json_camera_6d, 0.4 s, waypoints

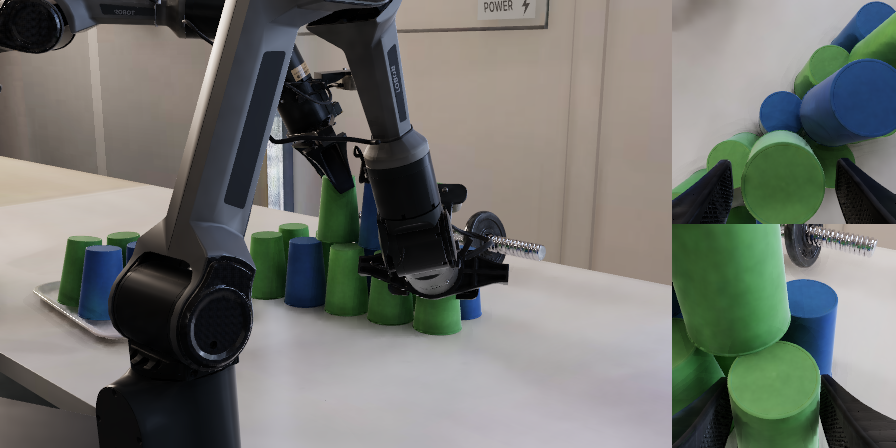R 122 66 918, 21 24 95, 97 5 -23, 49. L 1 -61 1005, 43 85 29, 24 20 -95, 58. Camera 321, 0 -98 -21
{"right": {"position": [0.122, 0.066, 0.918], "rotation": [0.098, -0.970, 0.221, 0.973, 0.047, -0.227], "gripper": 0.049}, "left": {"position": [0.001, -0.061, 1.005], "rotation": [0.869, -0.481, 0.117, 0.241, 0.203, -0.949], "gripper": 0.058}}

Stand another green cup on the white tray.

{"right": {"position": [0.121, 0.066, 0.918], "rotation": [0.098, -0.971, 0.220, 0.973, 0.047, -0.227], "gripper": 0.045}, "left": {"position": [0.005, -0.054, 1.009], "rotation": [0.869, -0.482, 0.109, 0.235, 0.208, -0.949], "gripper": 0.045}}
